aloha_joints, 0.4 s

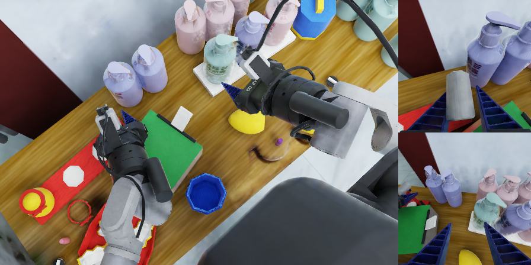R joints 21 -42 6 -143 -14 51 -63, 349 -265 276, 81 11 -58, 14 -99 0, 56. L joints -35 19 -56 -79 -20 42 21, 495 -16 148, 80 -29 -52, -33 -95 2, 39. Camera 173 -1 1135, 15 -14 -98, -68 -73 0
[-0.619, 0.328, -0.977, -1.382, -0.356, 0.739, 0.369, 0.38, 0.362, -0.729, 0.097, -2.499, -0.241, 0.896, -1.103, 0.54]

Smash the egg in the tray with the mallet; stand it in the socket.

[-0.572, 0.379, -0.982, -1.477, -0.364, 0.766, 0.372, 0.56, 0.362, -0.729, 0.097, -2.499, -0.241, 0.896, -1.103, 0.55]
